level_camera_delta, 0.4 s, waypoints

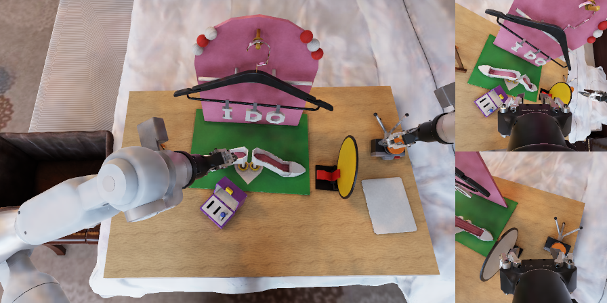R 429 794 391, -17 93 33, 93 4 37, 74. L -16 672 280, 45 79 42, 83 -54 12, 39. Camera 1077, -2 91 41, 100 2 0

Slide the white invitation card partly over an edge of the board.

R544656471481534491501 L500500500500500500501
